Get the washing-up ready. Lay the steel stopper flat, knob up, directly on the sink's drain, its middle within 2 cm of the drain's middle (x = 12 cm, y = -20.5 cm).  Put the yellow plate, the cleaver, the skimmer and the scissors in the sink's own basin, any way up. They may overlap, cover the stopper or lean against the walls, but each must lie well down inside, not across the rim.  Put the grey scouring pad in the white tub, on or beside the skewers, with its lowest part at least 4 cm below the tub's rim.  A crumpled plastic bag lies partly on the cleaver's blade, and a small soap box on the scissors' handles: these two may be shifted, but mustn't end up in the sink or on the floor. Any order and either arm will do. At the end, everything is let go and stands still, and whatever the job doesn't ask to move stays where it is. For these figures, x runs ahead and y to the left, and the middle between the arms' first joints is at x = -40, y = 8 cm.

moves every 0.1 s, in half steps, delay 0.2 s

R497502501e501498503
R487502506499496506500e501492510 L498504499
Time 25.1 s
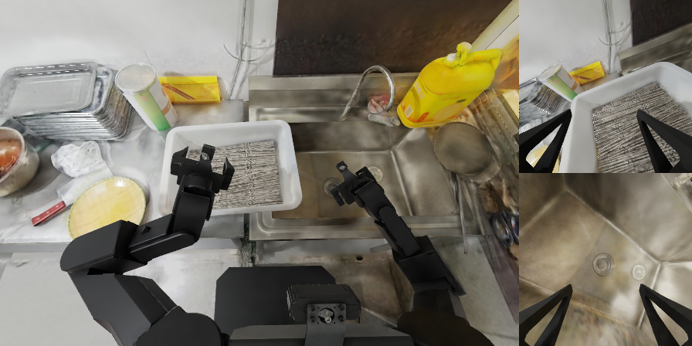C565 R580689331499582557580467549099e634671249 L466628326499535594594533489099e399636262

R472508512496492511500e504486521 L498504499
R468512519494494515500e507476532
R469514526493494517500e512466539 L501504498
R472522525490494517500e513458542 L501504498
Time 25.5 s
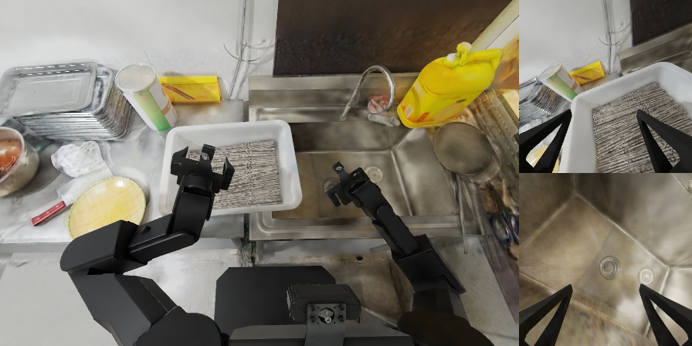C565 R575691332491583555581474553099e634670251 L466628326499535594594533489099e399636262

R477530528487500518500e513454546
R487534531485504519500e513446549
R501538535486510517500e514442547
R524542539486518513500e515436546
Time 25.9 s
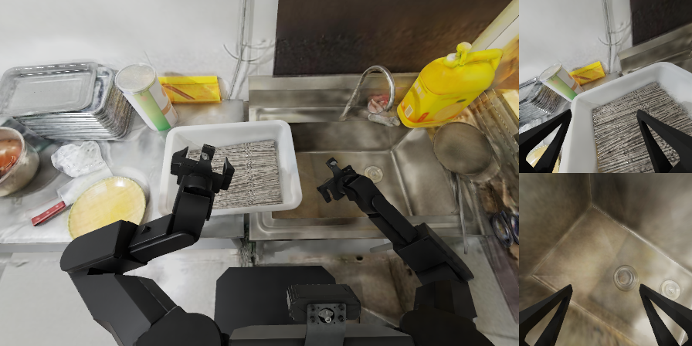C565 R566696336474584547582493557099e636663259 L466628326499535594594533489099e399636262

R543546538482524511500e515432543
R566544545484532507500e514430540
R590540552489538503500e514430536
R614540551492544498500e513430530
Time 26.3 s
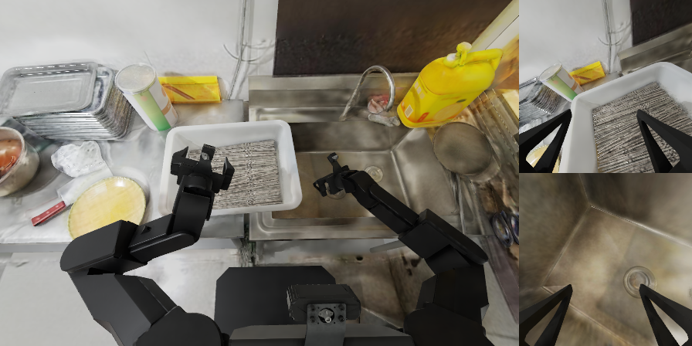C565 R567705342467585541588512546099e638651268 L466628326499535594594533489099e399636262

R634534547492548493500e513430526
R649526542495550488500e511432520
R660514539501550487500e512436516
R662506531502548485500e510442510
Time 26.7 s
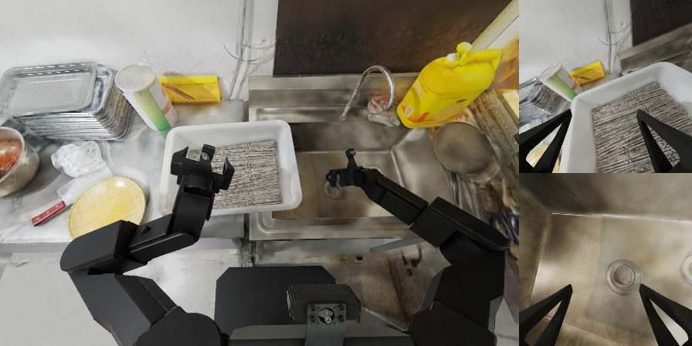C565 R587714350478587544597516515099e640639274 L466628326499535594594533489099e399636262

R665498521503548483500e510448506
R653490514504544481500e509452505
R637482507504538481500e508458502
R611480504505530487500e506466501
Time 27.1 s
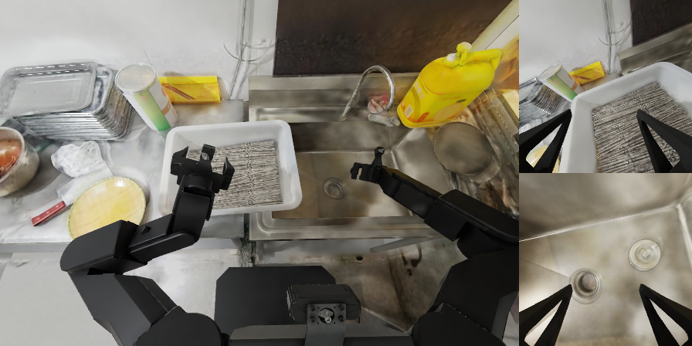C565 R617716355502587549598508482099e642628276 L466628326499535594594533489099e399636262

R584480502505522491500e505474499
R557484501501514494500e505482499
R529488503501508498500e503490499
R510490506
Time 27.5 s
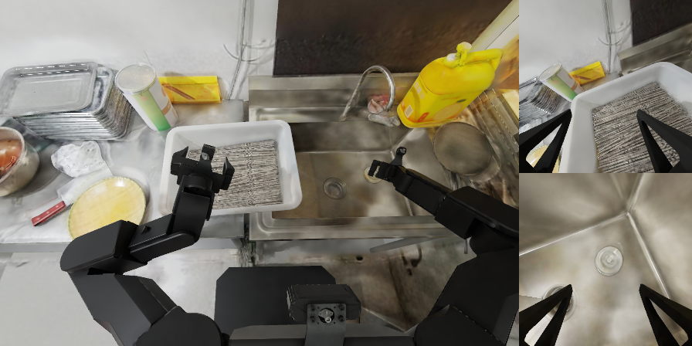C565 R636715354518585549593500464099e643623276 L466628326499535594594533489099e399636262

R507490504
R507490504
R506490506
R506490506
R506490506
R506490506
R506490506
R505492503
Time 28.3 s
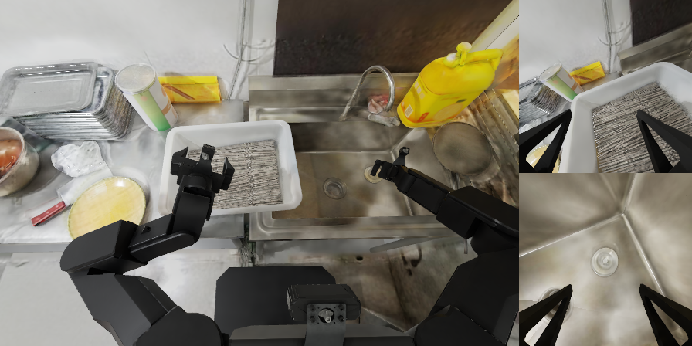C565 R637714354519585549593500463099e643623276 L466628326499535594594533489099e399636262

R504496500
hold
hold
hold
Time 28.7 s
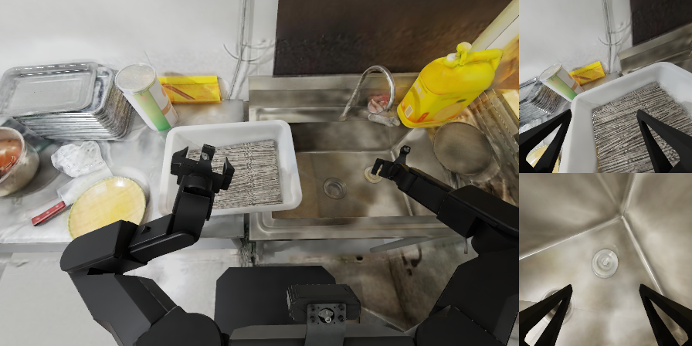C565 R638713355520585549593500462099e643622276 L466628326499535594594533489099e399636262

hold
hold
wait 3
R502526513500500500460
R507554525498502499460
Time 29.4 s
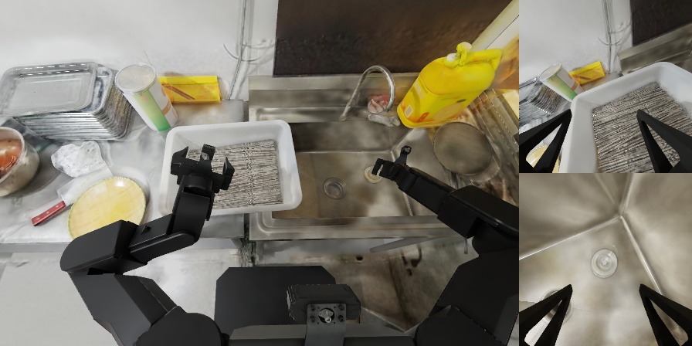C565 R638713355520585549592500462099e642622277 L466628326499535594594533489099e399636262

R515576527497506498460
R490568510495502501472
R495564509495502501488
R501560519
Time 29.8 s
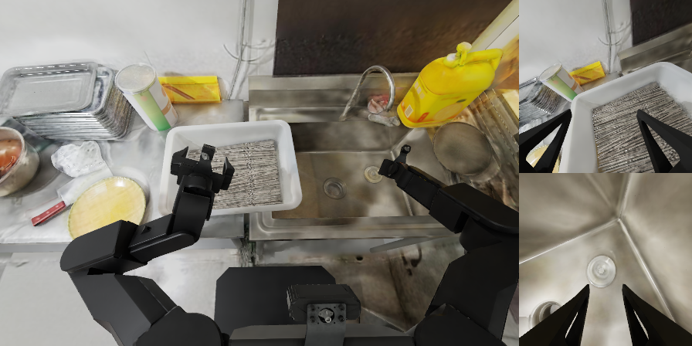C565 R641720360521585549592500460043e638627280 L466628326499535594594533489099e399636262

R521566512497508498500
R500564507496506500500
R493540505
R495532504
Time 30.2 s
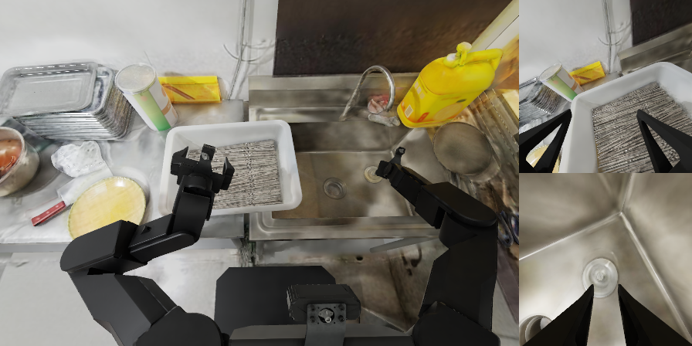C565 R643729363522585548591500458035e631634285 L466628326499535594594533489099e399636262

R496534502
R498540496
R487540495
R486534497
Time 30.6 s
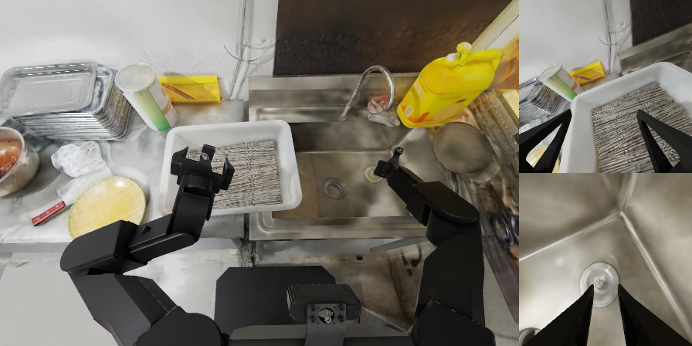C565 R645733365523585548590499457035e626638288 L466628326499535594594533489099e399636262

R490530497
R491532495
R489534496
R488530493
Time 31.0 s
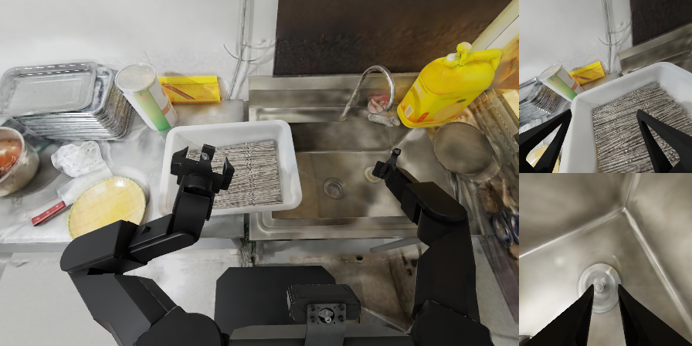C565 R645736366523585548591499458035e622641289 L466628326499535594594533489099e399636262

R486522492
R487518490
R487518490
R486518492
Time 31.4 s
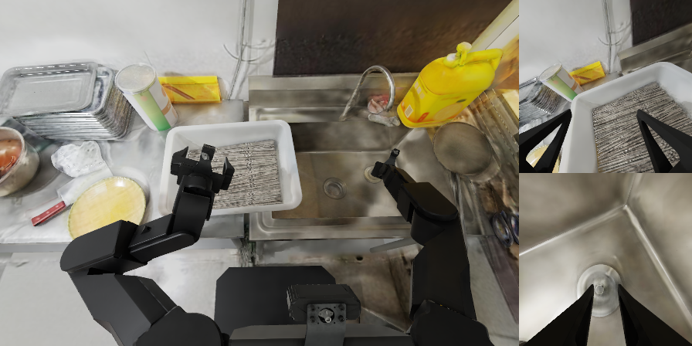C565 R645738367523585547590499457035e619643290 L466628326499535594594533489099e399636262

R487518490
R487518490
R486518492
R484518491
R486518492
R484518491
R484518491
R484520491
R483520493
R480528491
R474536492
R468542491
R471540490499498502500
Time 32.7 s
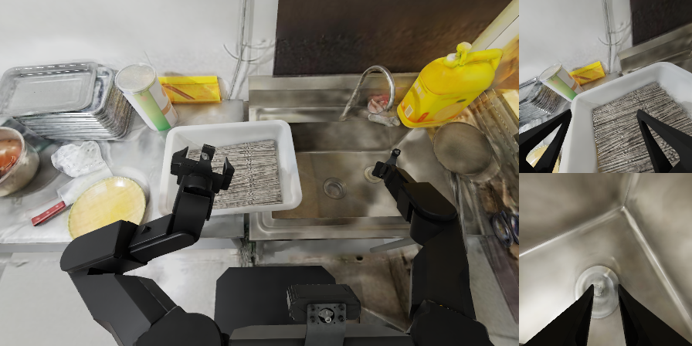C565 R646738367524585547590499457035e618644290 L466628326499535594594533489099e399636262

R480534491
R485532489
R484530491
R477532492
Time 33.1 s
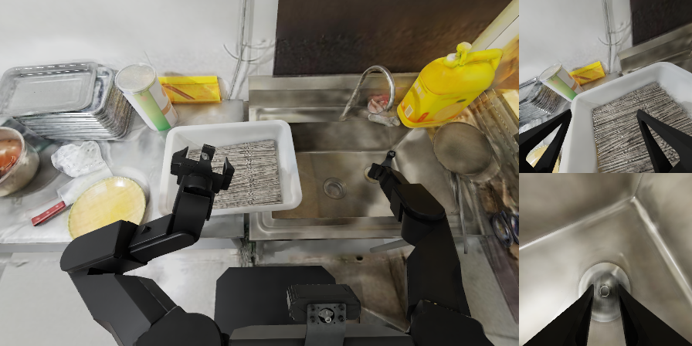C565 R643742367523585548591499458035e614647291 L466628326499535594594533489099e399636262

R478530490
R484526488
R487522486
R487522486497498501494e502512492
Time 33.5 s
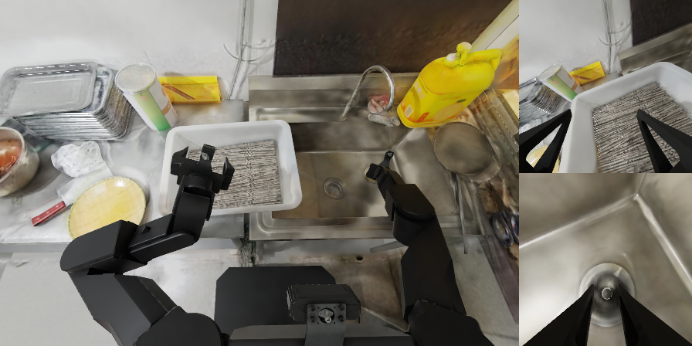C565 R642744368523584549591499458035e610650292 L466628326499535594594533489099e399636262

R485522487496498502494
R480524486497500505488
R485522487498500503488
R485522487498498503488
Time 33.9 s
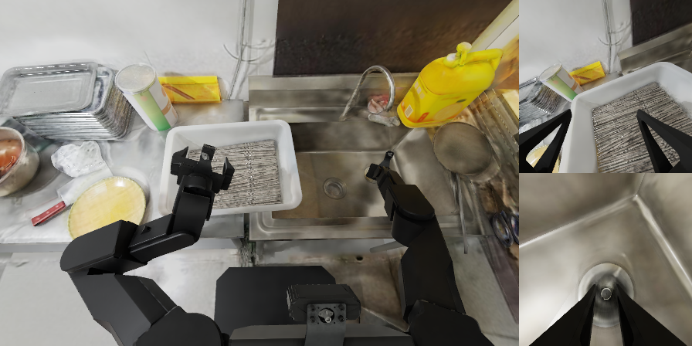C565 R642744368524584548591498458027e610650292 L466628326499535594594533489099e399636262

R485522487496498502490
R483522486496498502491
R485520487498498503493
R482522487498498503493
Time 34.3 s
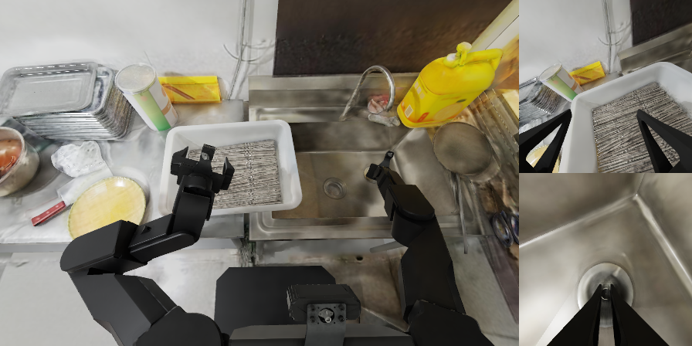C565 R642744368524584548591499458012e610650292 L466628326499535594594533489099e399636262

R476524489495498504495
R476524489495498504504
R486522488
R482522487
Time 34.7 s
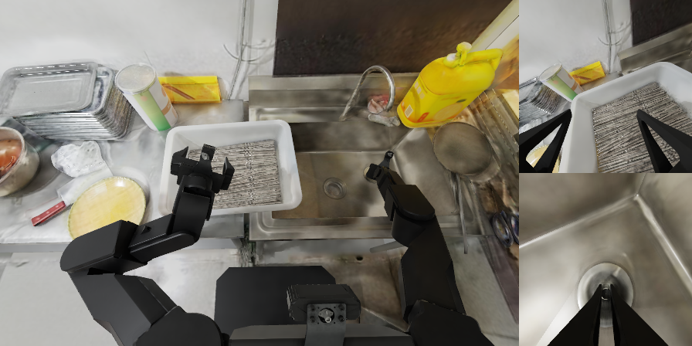C565 R642744368523584549591499458012e610650292 L466628326499535594594533489099e399636262

R482522487
R482522487
R481522489
R484520488
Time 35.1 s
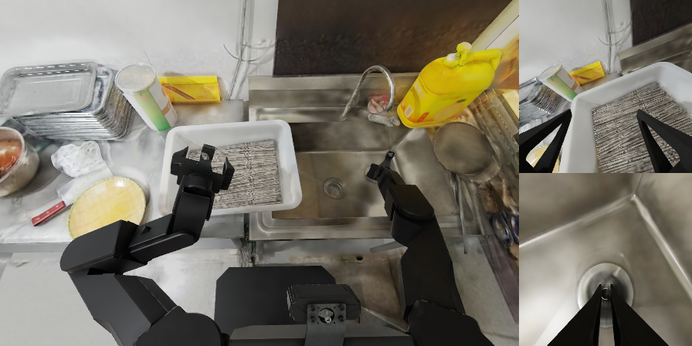C565 R643744368524584548591498458012e610650292 L466628326499535594594533489099e399636262

R482522487
R482520487
R484520488
R476522489
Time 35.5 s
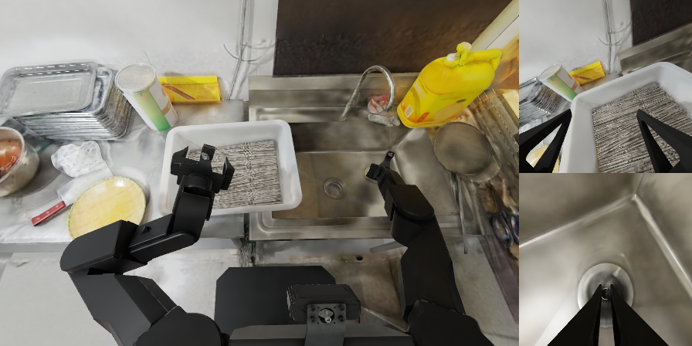C565 R643744368524584548591498458012e610650292 L466628326499535594594533489099e399636262

R478522490
R481522489
R484520488
R482522487
R482522487
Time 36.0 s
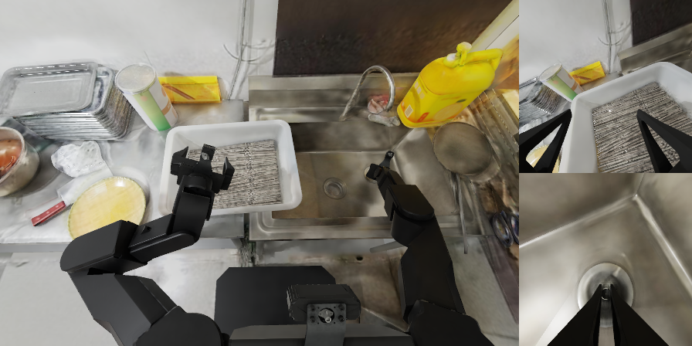C565 R642744368524584549591499458012e610650292 L466628326499535594594533489099e399636262

R485520487498498503514
R485520487498498503512
R479522488496498502508
R480522486
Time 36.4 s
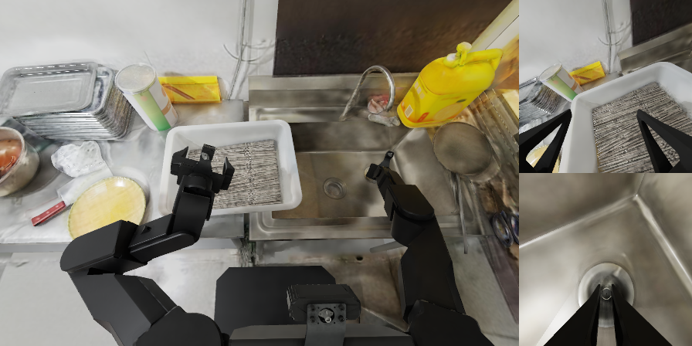C565 R642744368523584549591499458019e610650292 L466628326499535594594533489099e399636262

R482522487
R482522487495498504500
R480526482493498505500
R481528477491498504500
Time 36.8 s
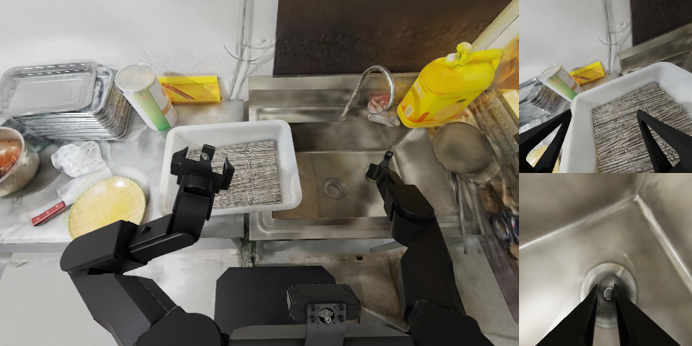C565 R642744368524584549591499458023e610650292 L466628326499535594594533489099e399636262

R480528479493498505500
R481526480494498503500
R481526480494498503494
R478528483495496504494
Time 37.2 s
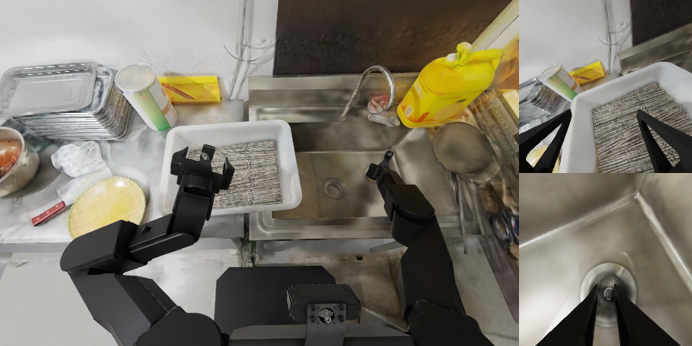C565 R642744368523585548591499458023e610650292 L466628326499535594594533489099e399636262

R472528484495496504488
R478528483495498504490
R475528483495496504492
R478528483495496504495
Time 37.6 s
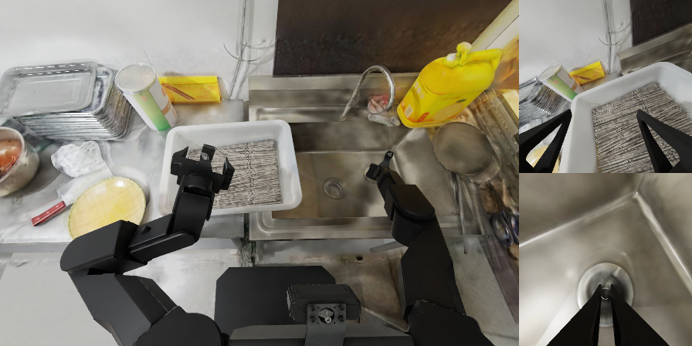C565 R642744367524585547590498457012e610650292 L466628326499535594594533489099e399636262

R478526483495496504495
R478528483495496504504
R472528484495496504500
R475528483495498504500
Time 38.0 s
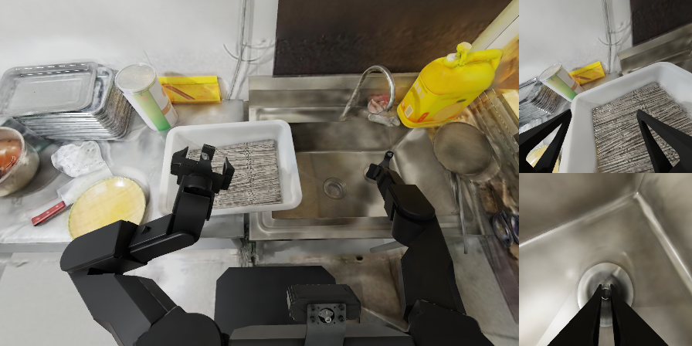C565 R642744368524585548591499458012e610650292 L466628326499535594594533489099e399636262

R477528484495498504500
R477528484495496504500
R483526481495498504500
R483526481494498503500
R482526483495498504500
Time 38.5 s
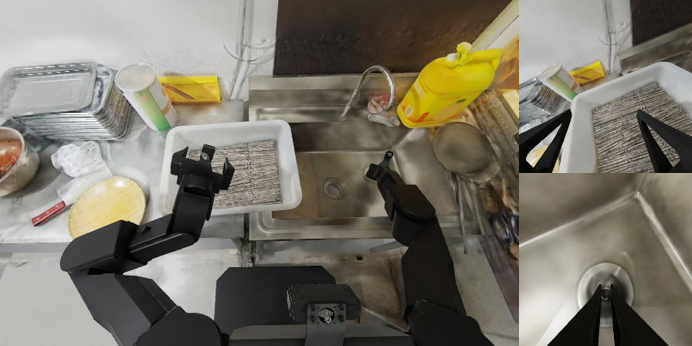C565 R642744368523585548591499458012e610650292 L466628326499535594594533489099e399636262

R483526481495498504500
R485526482
R479526484495498504500
R482526483
R485526482
R482526483
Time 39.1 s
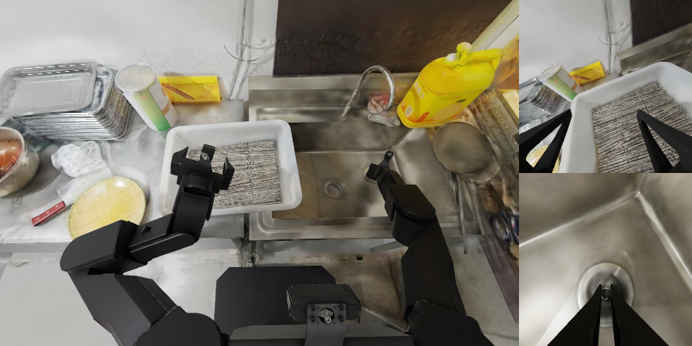C565 R642744368523585548591499458012e610650292 L466628326499535594594533489099e399636262

R485526482
R498502499499498502500
R513476514500500500500
R510466519
R506458526
R497460521502494501500
R494466510500492500500
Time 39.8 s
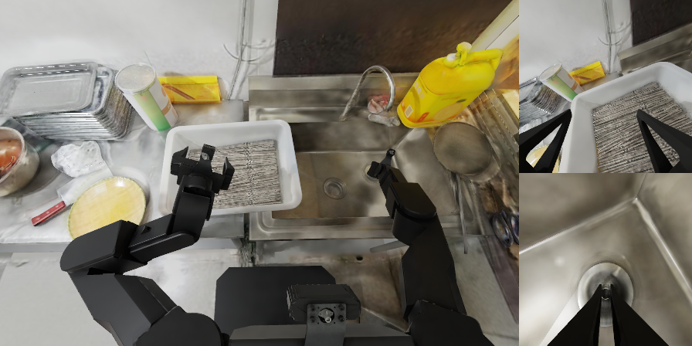C565 R643740369522585547591500458012e611648292 L466628326499535594594533489099e399636262

R481470505496488500500
R463470509495482501500
R436470512494472506500
R423474506492466507500
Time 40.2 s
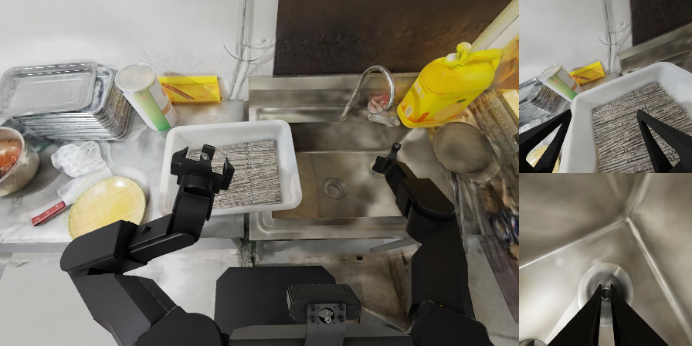C565 R644733371521586547592499460012e618641292 L466628326499535594594533489099e399636262

R422488488492470502500
R419498472493476500500
R411508458494474503500
R431506472496480502500
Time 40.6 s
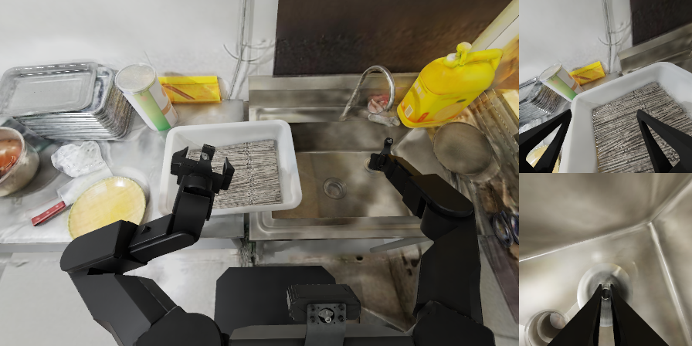C565 R633728371513588545597499475012e623635291 L466628326499535594594533489099e399636262

R433502473496480502500
R428498473495478501500
R420498463494476503500
R437500473497482501500
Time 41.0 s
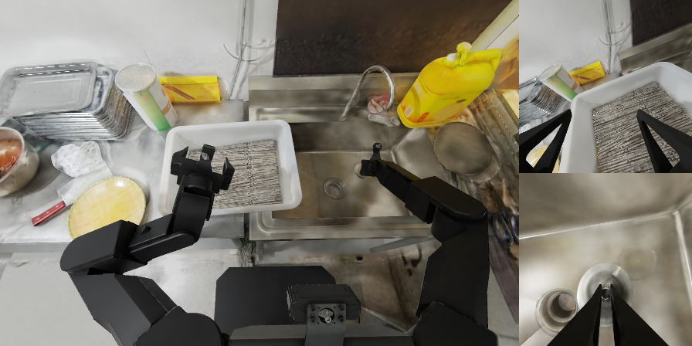C565 R622729365507590543599499487012e627633288 L466628326499535594594533489099e399636262

R436502470496482502500
R434500467496480500500
R425498462495478501500
R437498473496482502500
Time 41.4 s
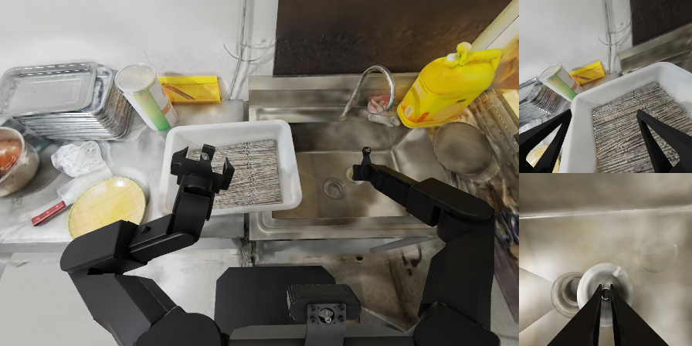C565 R611729359502591540600499497012e629631288 L466628326499535594594533489099e399636262

R440506472496482502500
R436514468496478500500
R424516463495476501500
R443542474496478502500
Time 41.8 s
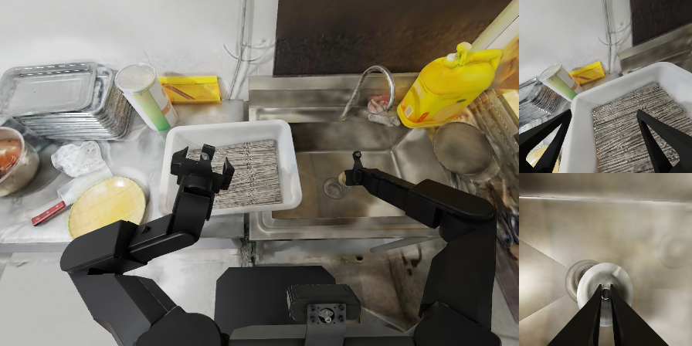C565 R602730353498592538600499508012e629631288 L466628326499535594594533489099e399636262

R464566491497480501500
R482566492497490498500
R498558487498496496500
R496542491
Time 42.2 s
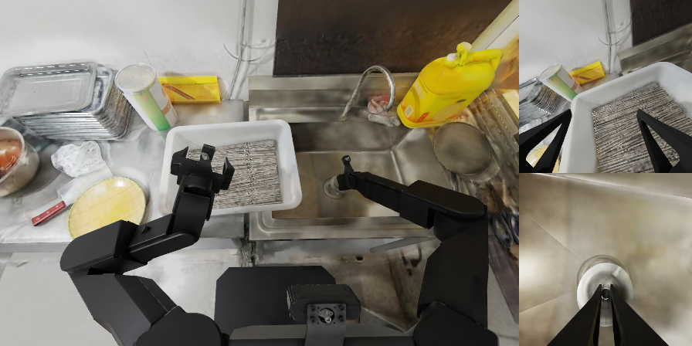C565 R593736351492593536598501520012e626633289 L466628326499535594594533489099e399636262

R500540496
R489544491
R482534487498494499500
R486522488
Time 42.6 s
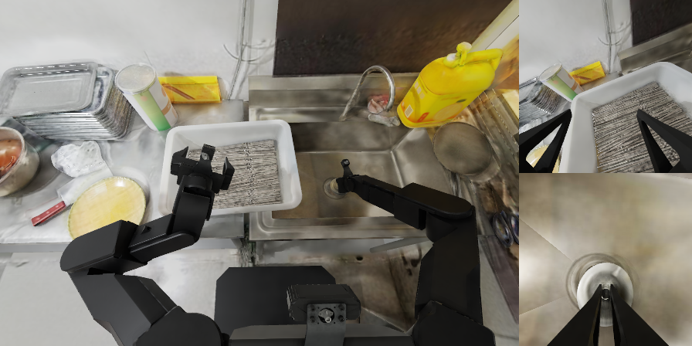C565 R596742351493593536598500520012e623637290 L466628326499535594594533489099e399636262

R490514490498496499522
R491512492497498501522
R491512492497496501514
R490512494
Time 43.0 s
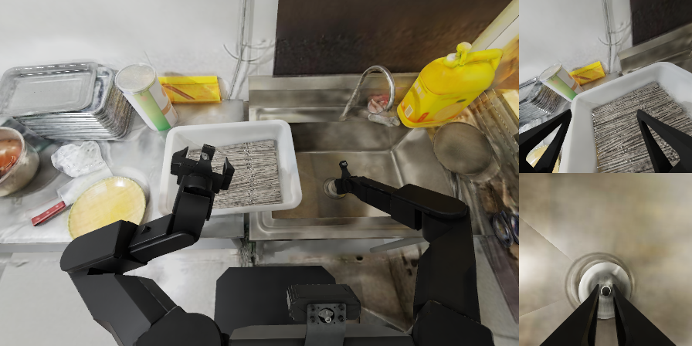C565 R595744351492593536598500521025e622639290 L466628326499535594594533489099e399636262

R489512491
R487512490
R487512490
R487470490
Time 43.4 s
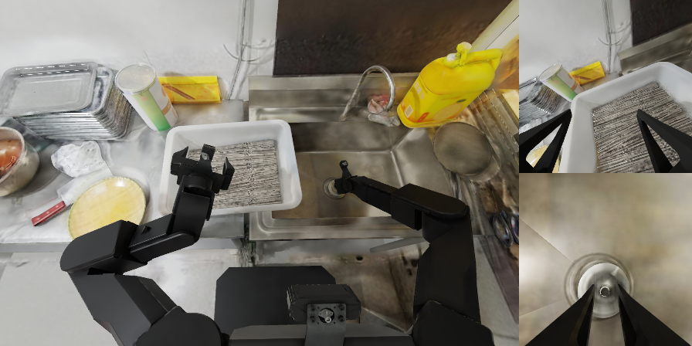C565 R595744351492593536598500521032e622638290 L466628326499535594594533489099e399636262

R487426490
R474392497502494504500
R485382505503496502500
R480436495501494503500
R473482491500492504500
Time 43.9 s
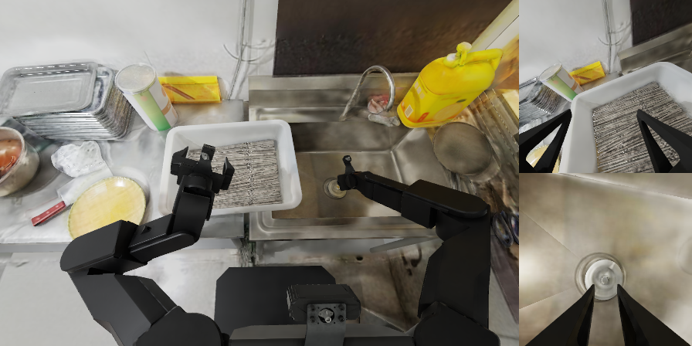C565 R595730351494593535598499520032e627630289 L466628326499535594594533489099e399636262

R482508487
R484510488
R484510488
R484510488
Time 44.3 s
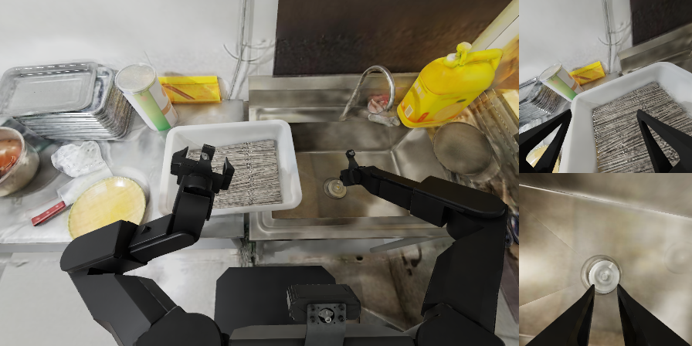C565 R595723351493593536598499521032e630625288 L466628326499535594594533489099e399636262

R490510490
R492508493
R497504498
hold
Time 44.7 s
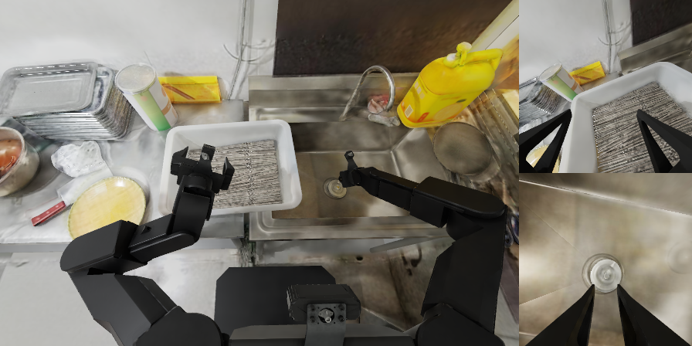C565 R594724350492593535598500522032e630625288 L466628326499535594594533489099e399636262

hold
R530474487500506500523
R562444476500510500523
R586422471502514501512
R594408485505516499500
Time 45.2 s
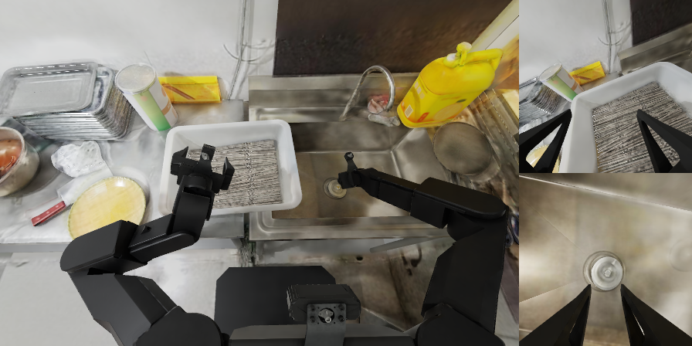C565 R595723347492594533598501522048e632624286 L466628326499535594594533489099e399636262

R576412484504514500500
R561418477502510504500
R568418477502512504500
R581416479503516502500
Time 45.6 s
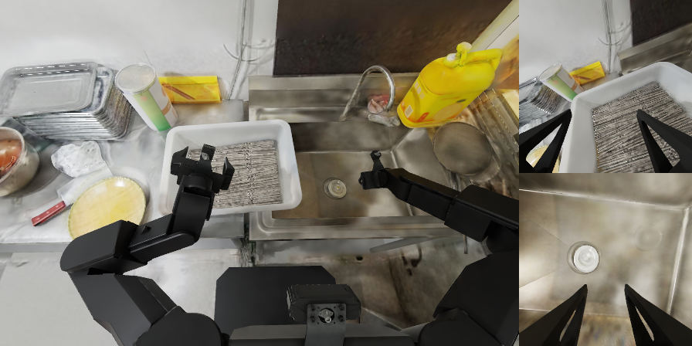C565 R613709341497594534599499512055e645614274 L466628326499535594594533489099e399636262

R578414480503514502500
R573414482503512502500
R573412484506514501500
R578412485507514500500
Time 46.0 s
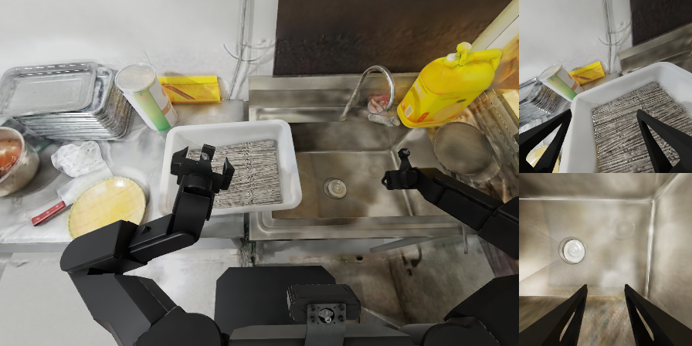C565 R629695335500595532600500502055e654606260 L466628326499535594594533489099e399636262

R577412482506514501500
R579414483506514501500
R581414484507514500500
R585414484505516499500
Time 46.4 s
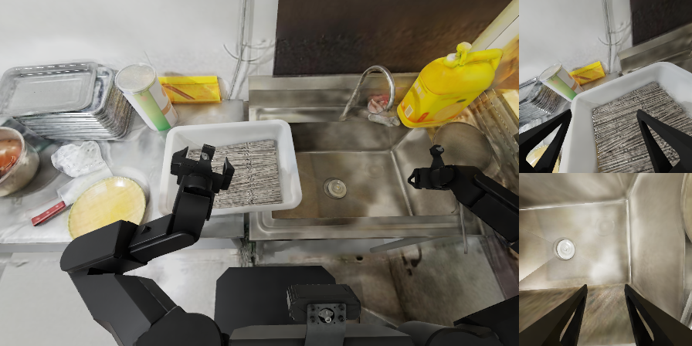C565 R644681329502595532600500494055e659601246 L466628326499535594594533489099e399636262

R588412483505516499500
R592412484507518500500
R593412482507518500500
R596414481507518500500
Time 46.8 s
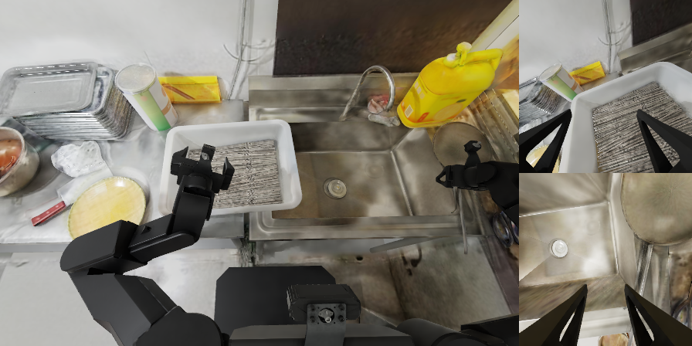C565 R658666324505595531599499487055e662598234 L466628326499535594594533489099e399636262

R568454498509514501500
R542492510507510500500
R520516509
R516522504
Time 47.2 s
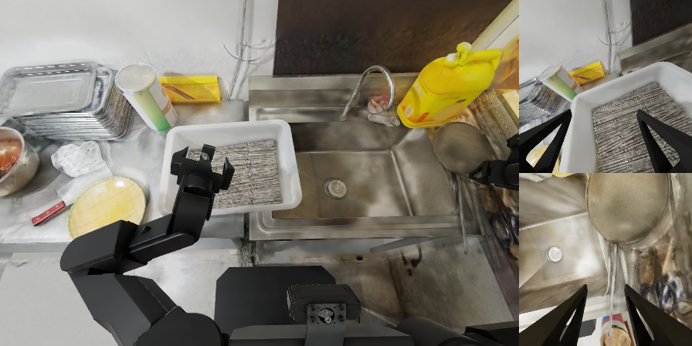C565 R672655321508594533598500478055e663598227 L466628326499535594594533489099e399636262

R511522504
R507516508
R506514510499504502500
R508516507
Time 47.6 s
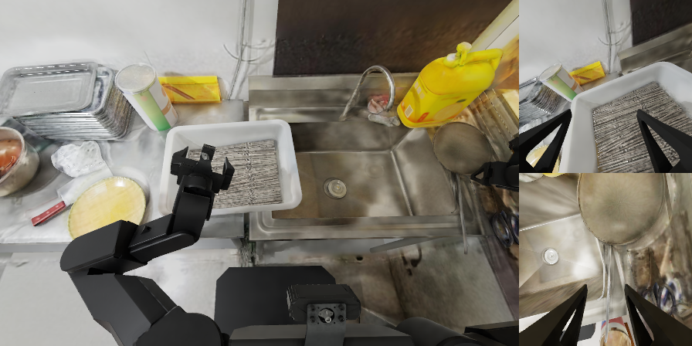C565 R675658321509594533597499477055e663598228 L466628326499535594594533489099e399636262

R508518507
R507512504
R502506504
R501502503
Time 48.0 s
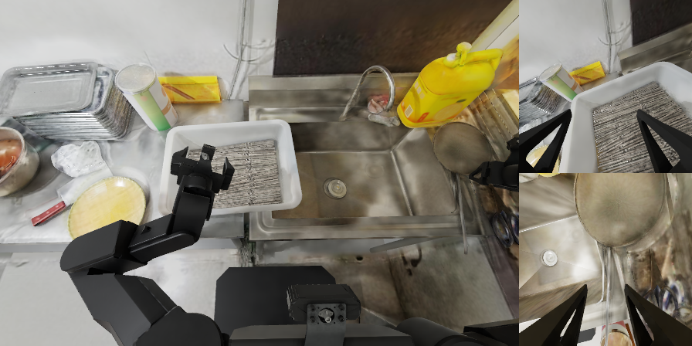C565 R676660322509594533597499476055e663598230 L466628326499535594594533489099e399636262

R500502504
R501502503
R501502503
R500502504
R500502504
R501502503
R501502503
R501502503
R501502503
R501502503
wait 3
